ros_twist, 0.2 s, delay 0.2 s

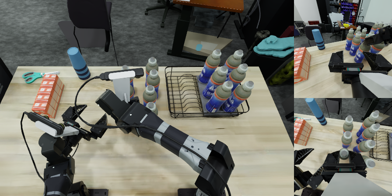R 355 82 210, 71 12 -70, 18 -98 0, 38. L 313 204 200, 89 -44 -11, -44 -90 4, 93. Camera -2 -5 848, 50 -2 -86, -1 -100 1

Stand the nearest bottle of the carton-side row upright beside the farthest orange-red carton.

right_twist: {linear: {x: 0.000, y: 0.011, z: 0.099}, angular: {x: -0.03, y: 0.04, z: 0.48}}
right_gripper: {position: 0.000}
left_twist: {linear: {x: 0.042, y: -0.034, z: -0.012}, angular: {x: 0.01, y: 0.05, z: -0.35}}
left_gripper: {position: 0.093}
